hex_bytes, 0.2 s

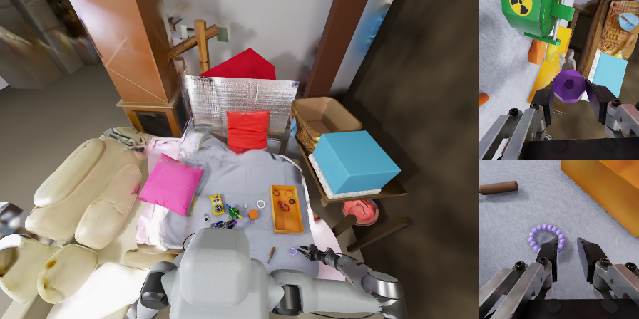R 420 1279 322, -53 71 46, 64 -1 76, 24. L -19 1220 467, 81 14 58, -10 -93 37, 36. Camera 1330, 1 76 65, 100 -2 0

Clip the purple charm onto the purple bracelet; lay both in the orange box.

79E7FF90C7B47FF863BEA800800800800800800FFF
